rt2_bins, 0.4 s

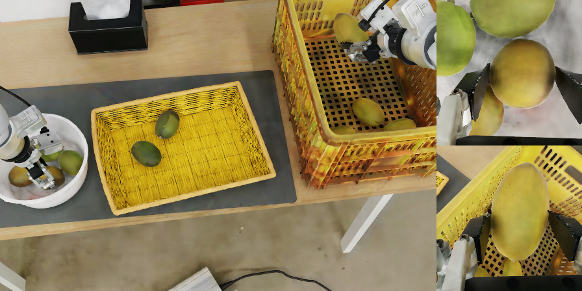R 739 -347 331, 72 18 -67, 51 -79 33, 58. L 643 339 43, 6 -7 -100, -88 -47 -2, 62. Camera 170 -6 1003, 47 -6 -88, -12 -99 0

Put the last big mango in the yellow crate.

0 141 109 66 117 148 124 126 127 129 135 127 129 127 69
